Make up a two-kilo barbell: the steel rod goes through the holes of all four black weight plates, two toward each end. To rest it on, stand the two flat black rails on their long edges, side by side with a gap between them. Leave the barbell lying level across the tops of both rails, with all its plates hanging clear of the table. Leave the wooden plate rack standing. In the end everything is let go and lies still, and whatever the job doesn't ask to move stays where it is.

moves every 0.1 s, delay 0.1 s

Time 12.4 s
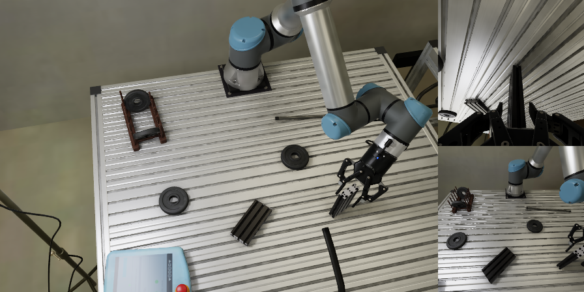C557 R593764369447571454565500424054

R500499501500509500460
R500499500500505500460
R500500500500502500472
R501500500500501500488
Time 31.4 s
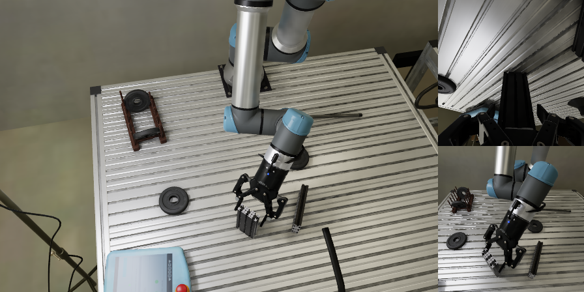C557 R522764355460571442582500443080

R500499498500468501500
R500499498499467501500
R501499498499467500500
R501498498499467500500
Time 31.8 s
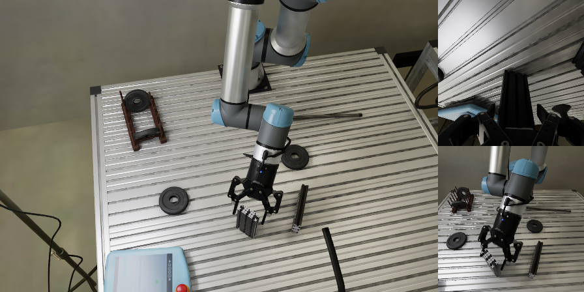C557 R522764354476571434594500465080

R501498498499466500500
R501498499499466500500
R501498500499466500500
R501498500499466500500
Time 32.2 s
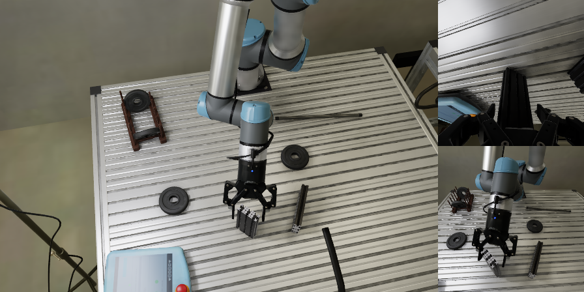C557 R523765354495571430600500493080

R501498501499467500500
R501498501499467500500
R501497500499467500500
R501497500499466500500
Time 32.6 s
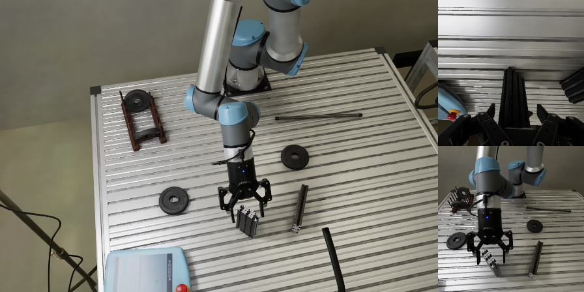C557 R523765354515571432598500521080

R501497500499466500500
R500496500499466500500
R500496500499467500474
R500496500499467500474
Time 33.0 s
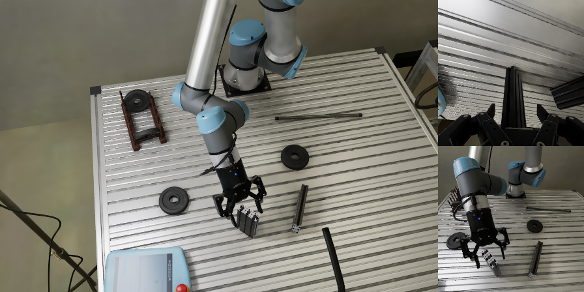C557 R524765354534571439588500548080

R500496500499467500474
R500497501499466500490
R500497501499474499460
R500498500499483499460
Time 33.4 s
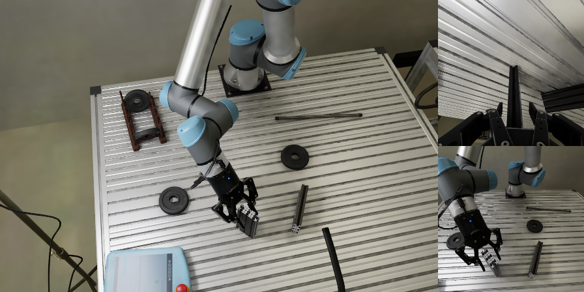C557 R524764354549571450571500570054

R500499500500490499460
R499499500500495500460
R499499500500498500472
R499500500500499500488
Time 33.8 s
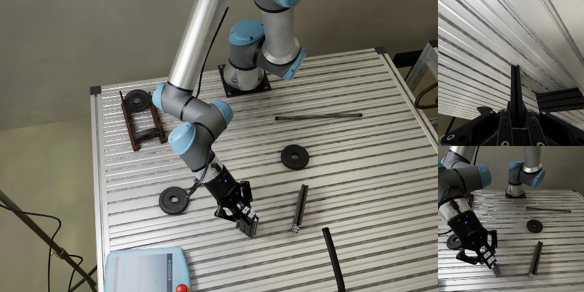C557 R524764355555571456563500578022

R499500499500500500488
R499500499500500500488
hold
hold
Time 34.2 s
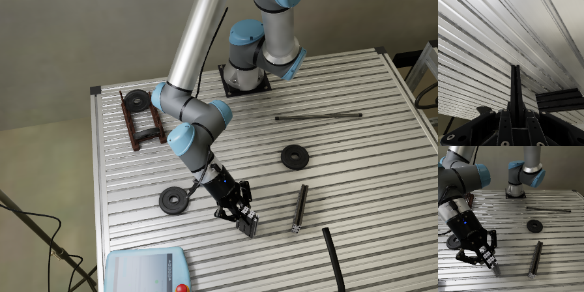C557 R524764354556571456562500578022

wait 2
R500495500
R500491500
R500481500
R500472500
R501464503507504503490
R501458507513509505490
R502455511520512507490
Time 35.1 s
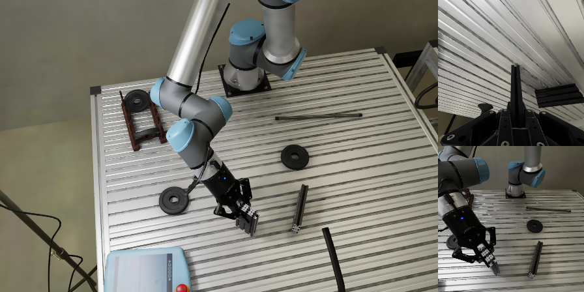C557 R524759354555572457563498578022

R503452515524515508490
R504451518527516509490
R504450521528517509490
R505450524528517510490
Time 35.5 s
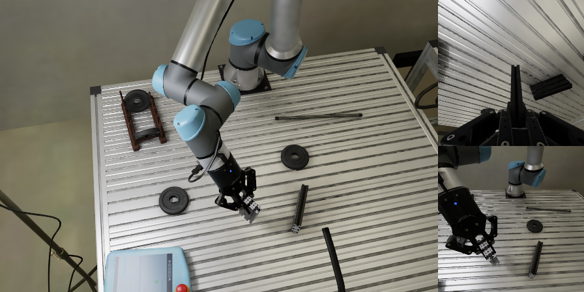C557 R524748357546582466572488569022

R506449527528517510490
R505461522521513508490
R504472516514509505490
R503483510508505503490
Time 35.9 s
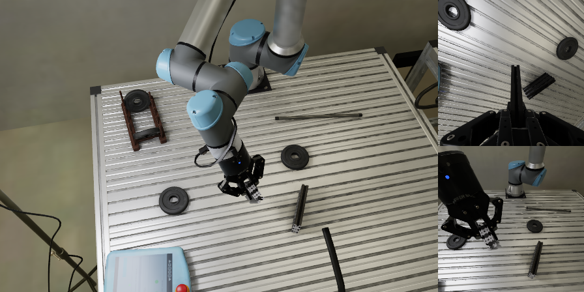C557 R525737363536591480581480555022

R502490505504502501490
R501495503
R501497501
R501498501
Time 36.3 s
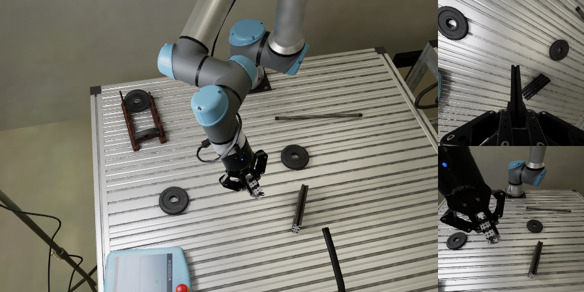C557 R525734364534592484583478551022

hold
hold
hold
hold
